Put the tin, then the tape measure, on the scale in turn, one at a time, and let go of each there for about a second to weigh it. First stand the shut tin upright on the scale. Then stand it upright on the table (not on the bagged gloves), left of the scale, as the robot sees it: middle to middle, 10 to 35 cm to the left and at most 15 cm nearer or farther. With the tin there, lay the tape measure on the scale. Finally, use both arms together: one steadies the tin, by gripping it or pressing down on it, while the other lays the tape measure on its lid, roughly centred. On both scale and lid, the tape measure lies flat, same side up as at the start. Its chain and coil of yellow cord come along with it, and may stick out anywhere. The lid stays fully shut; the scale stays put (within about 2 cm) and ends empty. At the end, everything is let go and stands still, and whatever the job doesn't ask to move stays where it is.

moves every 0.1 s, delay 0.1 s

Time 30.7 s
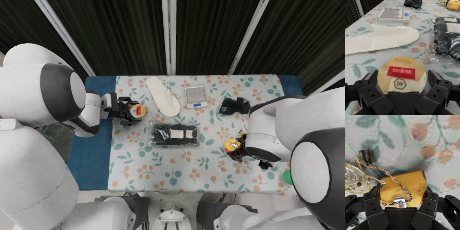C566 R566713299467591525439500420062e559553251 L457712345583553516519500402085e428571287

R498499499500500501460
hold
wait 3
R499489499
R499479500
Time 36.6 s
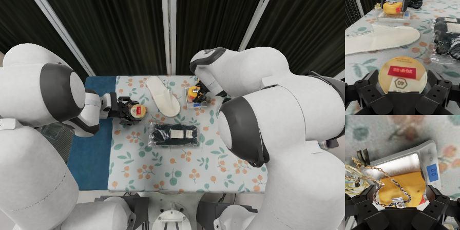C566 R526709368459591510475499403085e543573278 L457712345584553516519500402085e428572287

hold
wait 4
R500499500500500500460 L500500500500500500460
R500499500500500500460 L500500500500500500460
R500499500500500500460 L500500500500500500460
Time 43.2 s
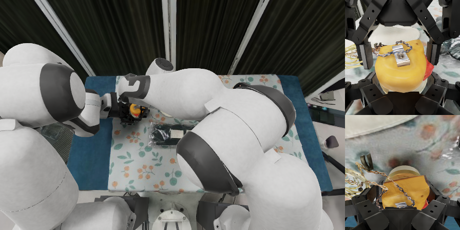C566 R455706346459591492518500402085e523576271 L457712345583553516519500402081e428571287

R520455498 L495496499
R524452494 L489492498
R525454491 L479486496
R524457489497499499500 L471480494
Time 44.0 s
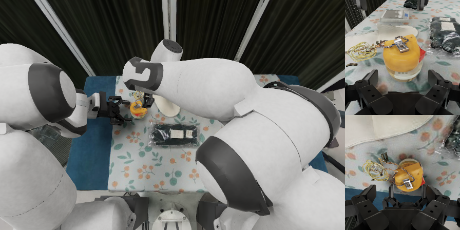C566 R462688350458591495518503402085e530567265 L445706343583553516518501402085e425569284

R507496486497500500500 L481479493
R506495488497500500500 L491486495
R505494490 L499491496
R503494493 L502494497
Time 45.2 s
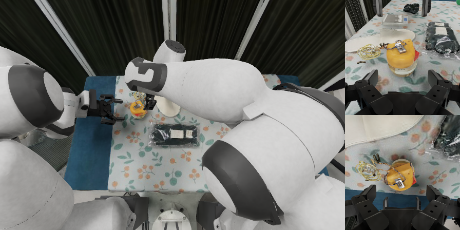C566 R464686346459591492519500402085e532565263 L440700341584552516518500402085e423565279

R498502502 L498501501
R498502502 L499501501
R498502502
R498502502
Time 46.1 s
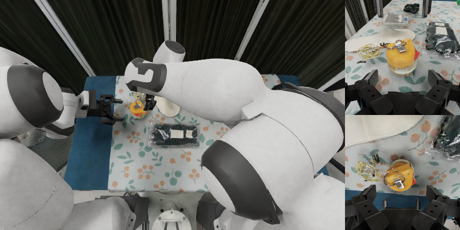C566 R464687346459591492519499402085e532565263 L439700341584552516519500402085e422565279

R499500502
hold
hold
hold
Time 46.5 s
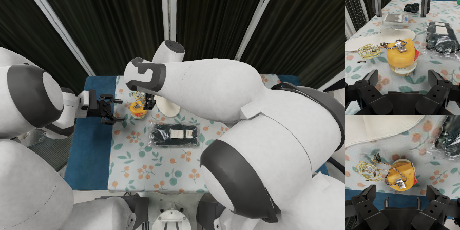C566 R463687347459591492519500402085e531566263 L439700341584553516519500402085e422565279

hold
hold
hold
hold
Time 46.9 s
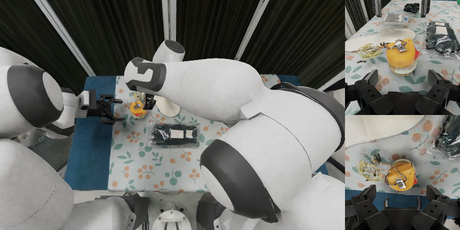C566 R463687347458591492518500402085e531566263 L439700341584553516519500402085e422565279

hold
hold
hold
hold
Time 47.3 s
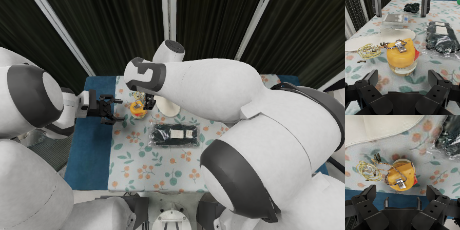C566 R463687347458591492518500402085e531566263 L439700341584553516519500402085e422565279

hold
hold
hold
hold
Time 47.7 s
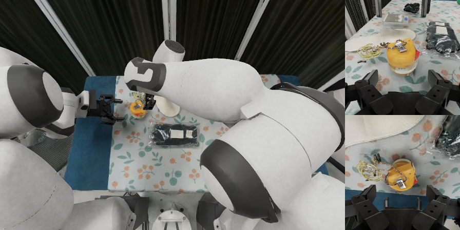C566 R463687347458591492518500402085e531566263 L439700341583553516519500402085e422565279

done
